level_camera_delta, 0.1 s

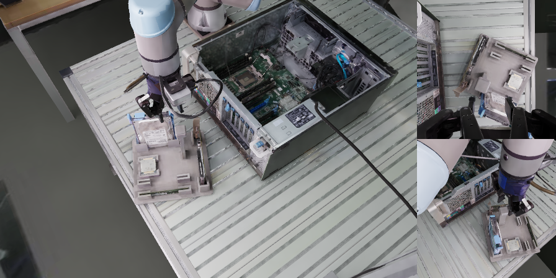R -96 673 474, 0 100 0, -85 0 -53, 49. Camera 889, 0 86 51, 100 0 0

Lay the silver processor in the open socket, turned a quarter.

R428546445500547500509
